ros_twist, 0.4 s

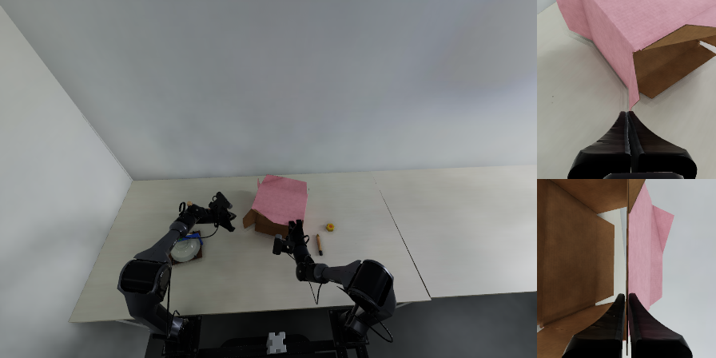R 351 -119 160, 94 10 -33, 34 -10 94, 3. L 397 134 161, 38 -53 -76, -79 -61 3, 0. Camera -76 10 987, 64 -4 -77, -4 -100 2

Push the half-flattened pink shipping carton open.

right_twist: {linear: {x: -0.014, y: 0.024, z: -0.003}, angular: {x: 0.01, y: 0.00, z: -0.10}}
right_gripper: {position: 0.000}
left_twist: {linear: {x: -0.011, y: 0.002, z: 0.012}, angular: {x: 0.06, y: 0.04, z: 0.13}}
left_gripper: {position: 0.000}
